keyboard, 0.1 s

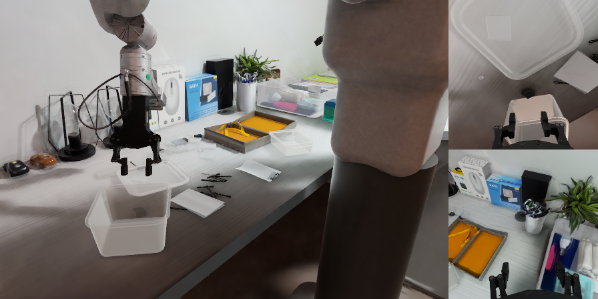R 318 81 1121, -77 56 31, 34 -4 94, 70. L -168 271 554, -2 95 -31, 100 0 -5, 40. Camera 361, 0 39 92, 100 0 0

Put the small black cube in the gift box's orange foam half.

L> d1 f6 w1 k1 x1
